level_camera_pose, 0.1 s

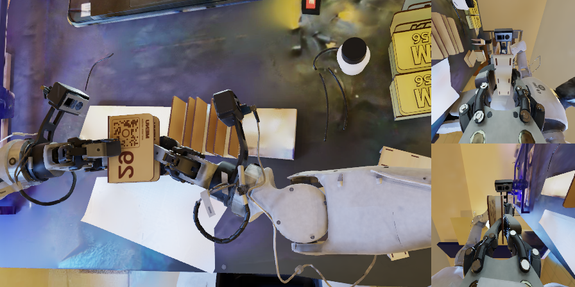R -269 631 81, -92 -1 40, -1 100 0, 3. L -317 620 83, 99 0 11, 0 -100 0, 30. Camera 859, -26 96 13, 97 26 0
R433658270408499540499600500003 L421655271599500511500400500030

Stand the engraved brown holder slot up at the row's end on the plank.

R435658271408501540501600500000 L420655271599500511500400500045
